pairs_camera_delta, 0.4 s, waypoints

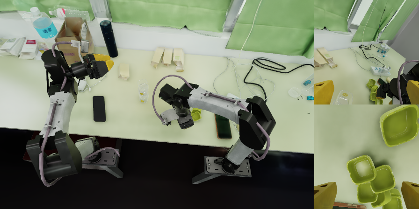R 121 61 847, 12 37 92, -33 -86 39, 71. L -186 -169 676, 90 -37 22, 38 43 -82, 79. Camera 852, 2 -48 -88

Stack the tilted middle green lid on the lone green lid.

R: position x=+11 y=+2 z=+0 rotation rx=+0.6 ry=-2.2 rz=-19.0 grip=-1 | L: rotation rx=+0.1 ry=+0.0 rz=+0.1 grip=-1
